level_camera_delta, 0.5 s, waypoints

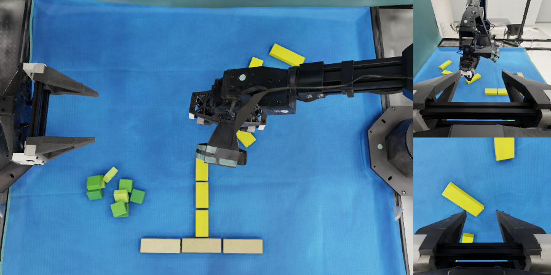R 57 737 213, 1 100 0, -99 1 16, 47. L -173 523 159, 99 10 0, 0 -1 -100, 68. Camera 801, 2 97 23, 100 -2 0

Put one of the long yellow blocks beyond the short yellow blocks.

R568500629500523500500 L500500500500500500501
